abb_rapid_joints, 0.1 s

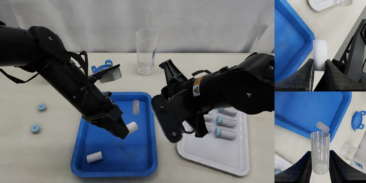R joints 35 83 -48 -2 22 -88, 297 -82 171, 49 36 -80, 65 46 61, 22. L joints -26 102 -64 -48 63 40, 232 22 155, -25 -59 -76, -57 -55 62, 14. Camera 19 -16 506, 68 0 -73, 1 -100 1
T_ROB_R: MoveAbsJ [35.1,82.7,-48.0,-2.4,22.3,-87.9], vmax, fine, tool0;
T_ROB_R: g_MoveTo 21.8;
T_ROB_L: MoveAbsJ [-25.7,101.9,-64.2,-47.9,63.3,40.4], vmax, fine, tool0;
T_ROB_L: g_MoveTo 13.8;

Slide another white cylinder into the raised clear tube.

T_ROB_R: MoveAbsJ [35.2,83.0,-47.3,-2.3,22.1,-88.6], vmax, fine, tool0;
T_ROB_R: g_MoveTo 0.0;
T_ROB_L: MoveAbsJ [-26.3,102.0,-65.9,-52.0,63.7,45.2], vmax, fine, tool0;
T_ROB_L: g_MoveTo 11.1;
